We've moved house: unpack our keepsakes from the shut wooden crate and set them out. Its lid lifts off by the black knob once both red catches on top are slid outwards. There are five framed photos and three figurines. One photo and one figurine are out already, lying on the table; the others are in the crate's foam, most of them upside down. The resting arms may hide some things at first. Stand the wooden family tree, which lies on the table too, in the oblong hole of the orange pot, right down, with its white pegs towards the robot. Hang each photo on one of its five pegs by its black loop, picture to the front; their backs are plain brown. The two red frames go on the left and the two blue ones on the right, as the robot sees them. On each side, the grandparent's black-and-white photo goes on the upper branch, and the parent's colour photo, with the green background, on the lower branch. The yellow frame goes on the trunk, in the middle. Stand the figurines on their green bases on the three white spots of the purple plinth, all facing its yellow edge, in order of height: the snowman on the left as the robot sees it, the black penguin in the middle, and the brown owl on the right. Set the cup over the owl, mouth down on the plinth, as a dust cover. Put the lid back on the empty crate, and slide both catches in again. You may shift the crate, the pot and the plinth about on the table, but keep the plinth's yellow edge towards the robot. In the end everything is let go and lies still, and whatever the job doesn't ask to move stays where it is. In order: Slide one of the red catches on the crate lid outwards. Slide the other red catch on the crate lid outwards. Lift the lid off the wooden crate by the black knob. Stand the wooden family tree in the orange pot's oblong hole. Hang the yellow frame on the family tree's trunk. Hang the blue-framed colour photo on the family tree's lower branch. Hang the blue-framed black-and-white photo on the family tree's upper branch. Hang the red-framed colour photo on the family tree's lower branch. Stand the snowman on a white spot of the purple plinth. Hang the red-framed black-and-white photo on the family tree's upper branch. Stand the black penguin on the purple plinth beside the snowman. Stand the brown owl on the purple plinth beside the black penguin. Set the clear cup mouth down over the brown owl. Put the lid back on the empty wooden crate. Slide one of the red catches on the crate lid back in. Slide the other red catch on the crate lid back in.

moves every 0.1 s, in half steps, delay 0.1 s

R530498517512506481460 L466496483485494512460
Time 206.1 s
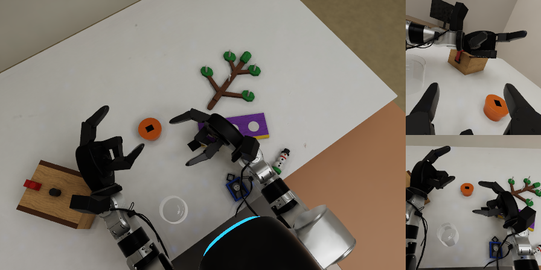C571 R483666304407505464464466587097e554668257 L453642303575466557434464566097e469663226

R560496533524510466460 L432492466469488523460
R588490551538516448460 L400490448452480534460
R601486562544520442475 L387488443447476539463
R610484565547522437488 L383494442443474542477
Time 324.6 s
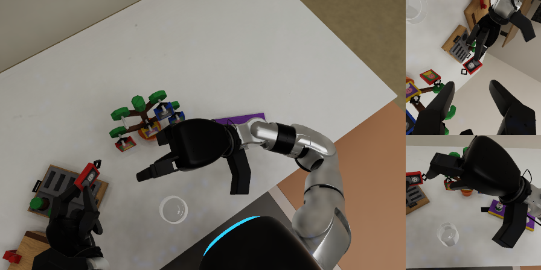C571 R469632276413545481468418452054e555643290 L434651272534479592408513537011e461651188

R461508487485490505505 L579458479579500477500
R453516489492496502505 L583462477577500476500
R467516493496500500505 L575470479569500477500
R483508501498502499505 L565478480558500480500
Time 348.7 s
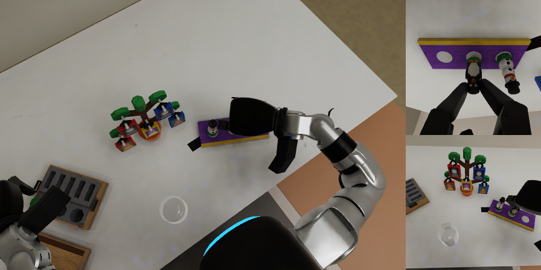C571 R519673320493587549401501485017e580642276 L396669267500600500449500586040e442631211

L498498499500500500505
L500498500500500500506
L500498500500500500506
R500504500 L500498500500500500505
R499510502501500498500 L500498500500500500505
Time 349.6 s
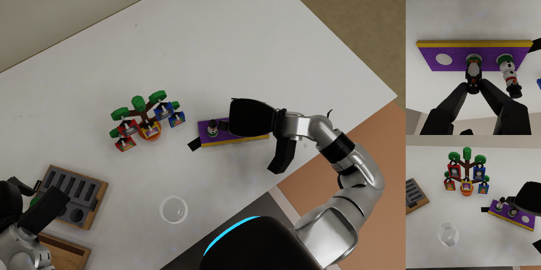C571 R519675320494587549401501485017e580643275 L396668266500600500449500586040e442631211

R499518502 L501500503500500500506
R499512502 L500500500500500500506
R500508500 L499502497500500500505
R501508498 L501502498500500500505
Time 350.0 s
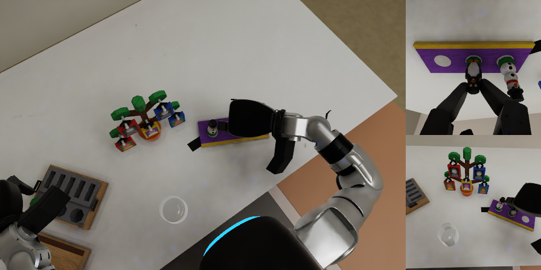C571 R519676320493587549401501485017e579644275 L396668267499600500449500586040e442631211

R500500500500500500500 L500502500500500500506
L500500500500500500506
L500500500500500500505
L500500500500500500505
L498510499499500497506
L498518499499500497506
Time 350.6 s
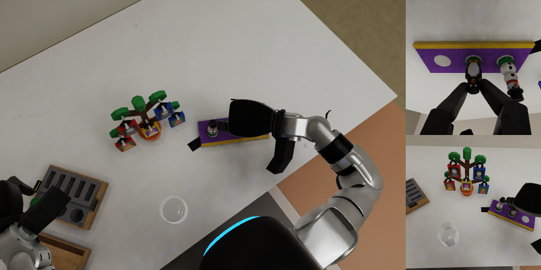C571 R519676320493587549401501485017e579644275 L396669266499600500449500586040e442631211

L498522499499500497505
L502518501501500498505
L503520499499500497506
L503522499499500497506
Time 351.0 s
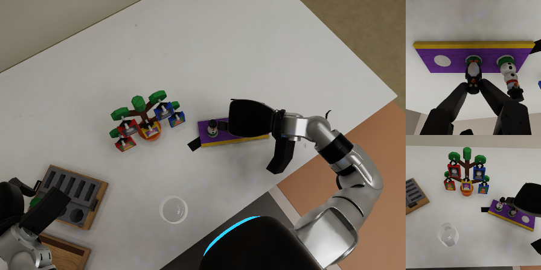C571 R519676320493587549401501485017e579644275 L395671266500600500448500586040e442632212

L502522501498500496505
L502516501499502497505
L503510499499502497505
L503502502501502498505
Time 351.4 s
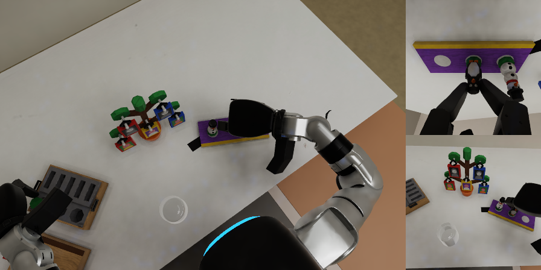C571 R519676320493587549401501485017e579644275 L395674266502600500449501586040e443633213

L502504501498500499506
L500504500498500499506
L500504500498500499505
L502502501500500500505
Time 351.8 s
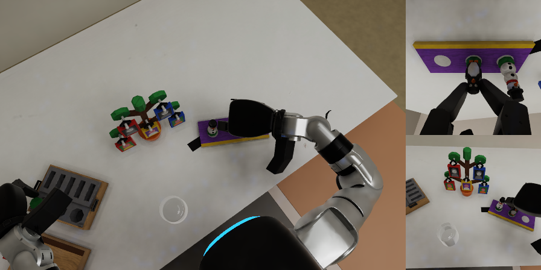C571 R519676320493587549401501485017e579644275 L395674266502600500448501585040e443633213

L503500502500502500505
L503500502500502500505
L500500500500500500506
L500500500500500500506
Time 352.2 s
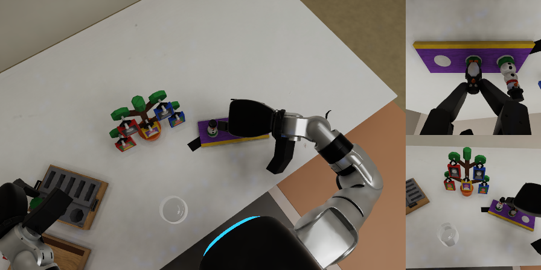C571 R519676320493587549401501485017e579644275 L396674266502600500449501586040e443633213

L500500500500500500505
R500500500500500500532 L500500500500500500477
R500500500500500500532 L500500500500500500477
R500500500500500500523 L500500500500500500486
R500500500500500500516
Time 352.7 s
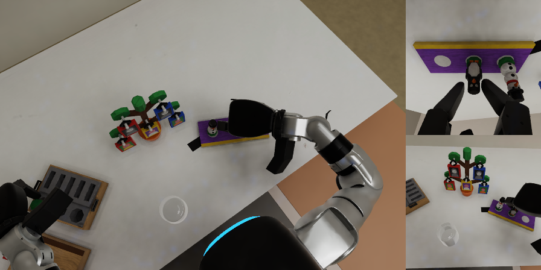C571 R519676320493587549401501486031e579644275 L396674266502600500449501586025e443633213

R500500500500500500511
R500500500500500500509
R500500500500500500508
R500500500500500500507
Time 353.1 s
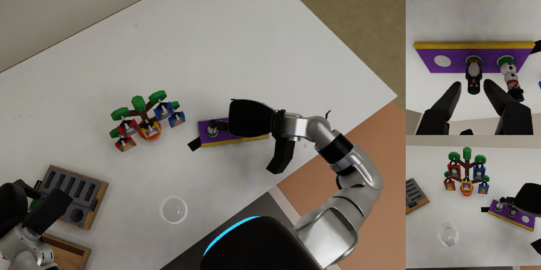C571 R519676320493587549401501486036e580643275 L396674266502600500449501586024e443633213

R500500500500500500506
R501474484500500500506 L500464500
R502448471500500500506 L500428500
R492432464497496508506 L503416502
R482430469494492513506 L506422502503500495500
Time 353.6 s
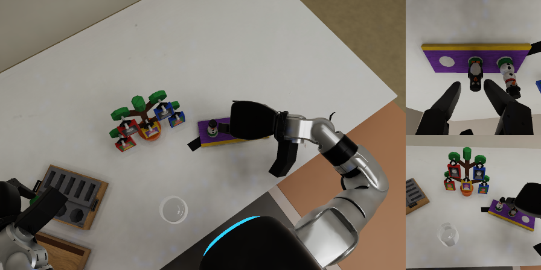C571 R519670316493587548401500485036e581641275 L396665266502600499449502586022e442630212

R465418461482486521506 L513440499505498484500
R451402450472482529506 L520454498508498477500
R436392436465472537506 L537458497513498456500
R433394429463468540506 L550452496517498440500
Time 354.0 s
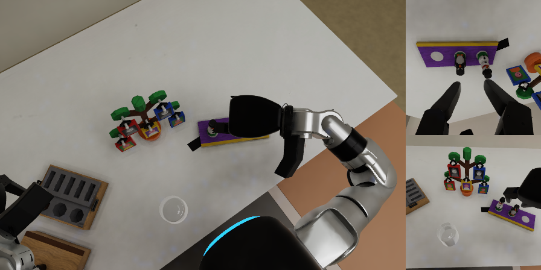C571 R511654309474590535405482476037e581636278 L399657266516599502449507586022e442625212

R431402426459460538505 L562450499520498427500
R432410424458456537505 L568454501519500425500
R429420422460448534506 L577464506517504421500
R427430421461444532506 L582468509517506421500
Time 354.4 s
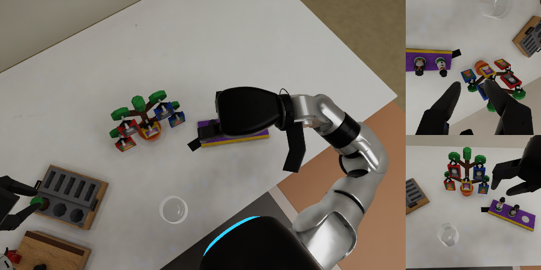C571 R498635295447584505422453458037e573633285 L411648266556582511455519587022e441623214

R432450428467446526505 L585472511514508421500
R440466438473450521505 L586474514514508421500
R456488458484466511506 L590476519514512421500
R466502471491480506506 L591476520517514421500
